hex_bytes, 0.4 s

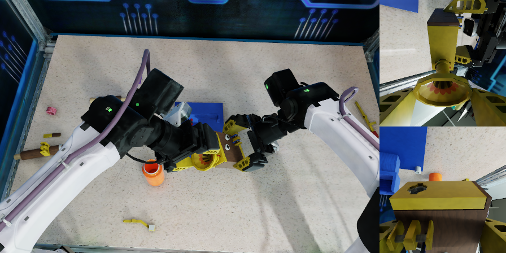R 107 670 254, -73 65 -20, 28 1 -96, 76. L 28 585 207, 67 74 -7, 73 -65 21, 61. Camera 826, 1 90 43, 100 -1 0

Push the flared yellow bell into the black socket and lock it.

8117F77EE8088147F69F88078017FF800800800C8B
